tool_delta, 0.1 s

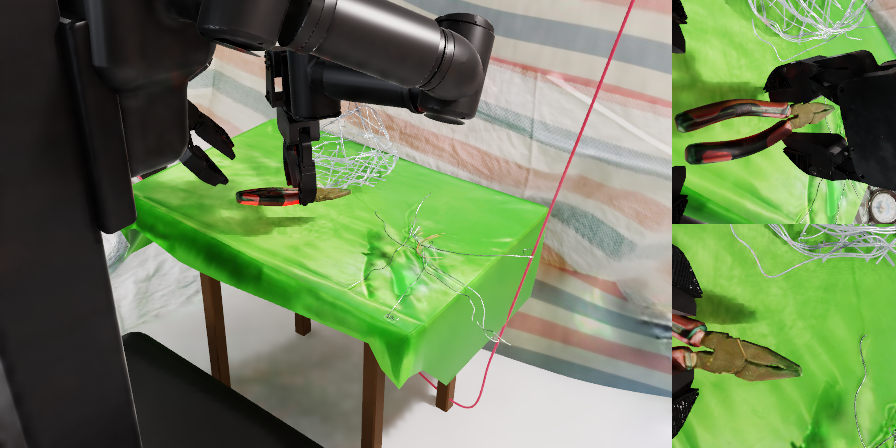R -63 677 1168, 1 100 -1, 32 -1 -95, 41. L -179 642 1179, 68 74 -1, -2 0 -100, 81. Camera 755, 0 54 84, 100 0 0

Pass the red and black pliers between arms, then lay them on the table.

R494495497501499509459 L500500500500500500501
